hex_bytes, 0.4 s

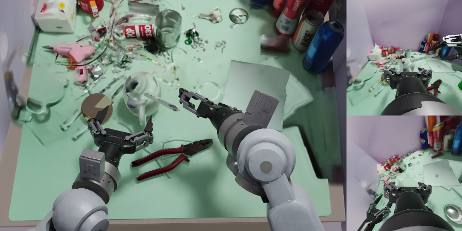R 58 886 426, -31 65 69, 85 51 -10, 101. L -98 927 409, 24 40 89, 97 -3 -25, 101. Camera 1030, 0 92 39, 100 0 0

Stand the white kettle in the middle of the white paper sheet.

83755B99E66F50070600F8157DB77B7EE8057DA000
